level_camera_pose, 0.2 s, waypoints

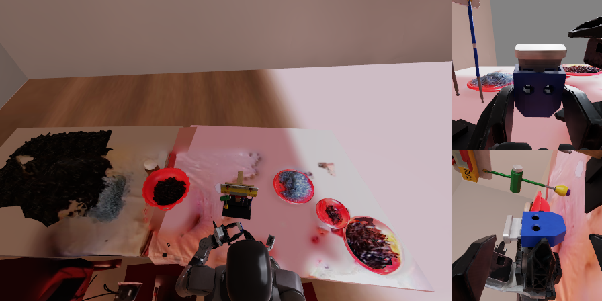R 98 953 325, -57 1 82, 23 96 15, 80. L 71 957 350, 91 -25 33, 35 6 -93, 37. Camera 1077, 1 76 65, 100 -1 0
R525738331443501582523596515080 L518739337591475533535506407037

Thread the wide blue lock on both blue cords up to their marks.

R519738336442500581521597514081 L518739337592475532534506406025
